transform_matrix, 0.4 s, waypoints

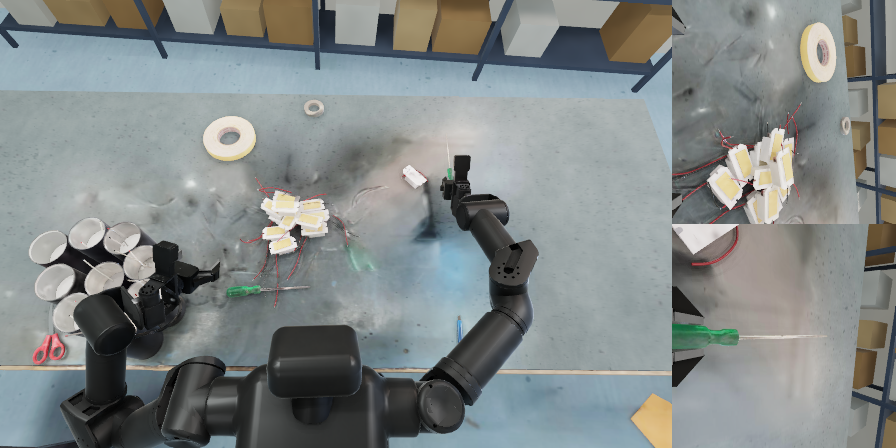R 696 -441 65, 76 -12 -64, -6 -99 13, 20. L 358 321 201, 77 -24 -58, -29 -96 2, 107. Camera 16 -32 1132, 43 -1 -90, 1 -100 1
right matrix: 0.649 -0.055 0.759 0.696 0.060 -0.991 -0.123 -0.441 0.758 0.126 -0.640 0.065; gripper: 0.020
left matrix: 0.565 -0.285 0.774 0.358 -0.149 -0.958 -0.244 0.321 0.811 0.023 -0.584 0.201; gripper: 0.107

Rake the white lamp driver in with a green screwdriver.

right matrix: 0.656 -0.222 0.722 0.706 -0.151 -0.975 -0.162 -0.437 0.740 -0.003 -0.673 0.021; gripper: 0.000
